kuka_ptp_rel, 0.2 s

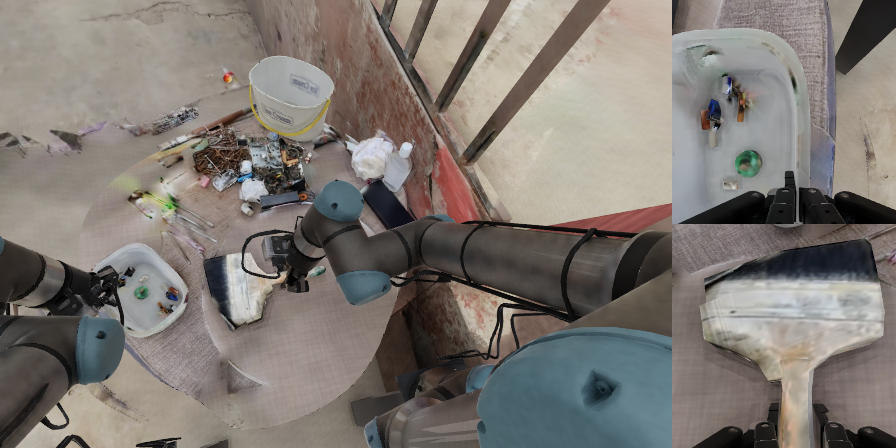R joints 99 -85 139 -147 -73 99, 340 -30 32, 0 30 -95, 100 0 0, 30. L joints 76 -98 145 -143 -95 -49, 352 325 57, 8 -11 -99, -57 81 -14, 5. Camera 70 13 760, 46 -23 -86, -25 -96 12

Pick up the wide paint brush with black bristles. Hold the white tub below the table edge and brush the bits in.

R: PTP_REL {A1 -0.11, A2 0.32, A3 0.16, A4 -0.44, A5 0.01, A6 -0.12}
R: GRIP(0.0)
L: PTP_REL {A1 -0.02, A2 0.32, A3 0.18, A4 -0.50, A5 0.00, A6 -0.02}
L: GRIP(0.0)
